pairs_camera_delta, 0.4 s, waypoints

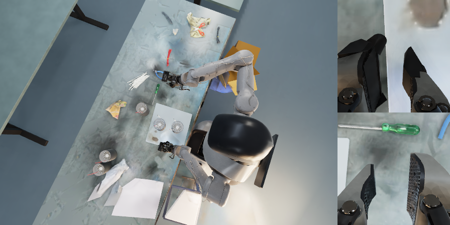R -6 -223 1189, -65 -3 76, 23 -96 15, 26. L -67 275 1377, -77 -10 64, 31 -92 23, 12. Camera 1424, -1 -16 -99

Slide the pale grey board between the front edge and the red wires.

R: position x=+0 y=+0 z=+0 rotation rx=+0.1 ry=+0.0 rz=+0.0 grip=-1 | L: position x=+14 y=-26 z=+2 rotation rx=+1.6 ry=+1.5 rz=+1.5 grip=-3
